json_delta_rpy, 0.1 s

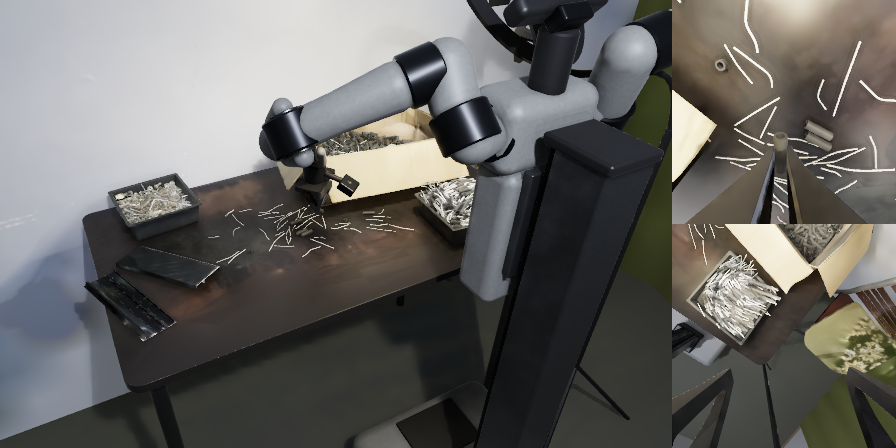R 281 -243 448, 31 1 -95, 64 -74 20, 89. L 430 204 71, 7 -7 -100, -62 78 -9, 9. Camera -582 678 814, 72 -38 -58, -46 -89 0

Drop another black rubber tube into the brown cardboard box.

{"left": {"grip": 0.04}}
